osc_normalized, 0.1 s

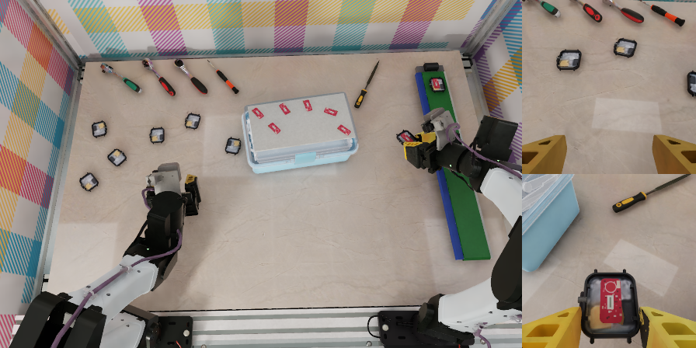R 411 -321 92, 63 49 -60, 56 -82 -8, 36. L 332 246 82, 89 6 -46, 7 -100 2, 55. Camera 28 38 902, 36 1 -93, -2 -100 -2

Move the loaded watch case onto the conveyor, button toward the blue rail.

[0.103, -0.102, -0.015, -0.008, 0.013, -0.154, 1.00, 0.069, 0.134, -0.030, 0.003, 0.003, 0.181, -0.21]
